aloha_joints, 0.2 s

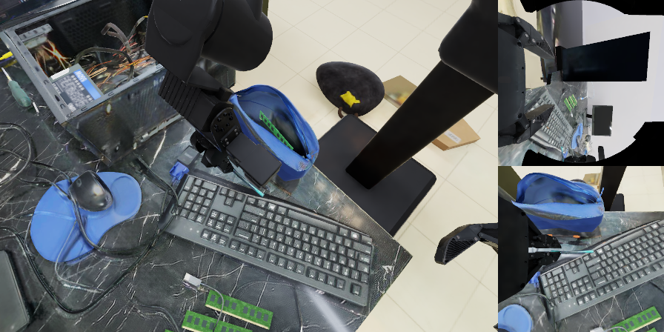R joints 66 -150 -40 -88 -50 30 57, 471 -220 76, -19 -2 -98, 98 7 -19, 9. L joints 46 14 5 -148 14 24 0, 370 217 139, 95 -15 -28, -15 -99 3, 108. Camera 606 -18 565, -31 -32 -90, -75 66 2
[0.804, 0.238, 0.086, -2.579, 0.237, 0.413, -0.001, 1.00, 1.147, -2.613, -0.695, -1.544, -0.878, 0.520, 0.990, 0.08]

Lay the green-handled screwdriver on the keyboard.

[0.804, 0.238, 0.086, -2.579, 0.237, 0.413, -0.001, 1.00, 1.197, -2.767, -0.743, -1.440, -0.821, 0.435, 1.045, 0.00]
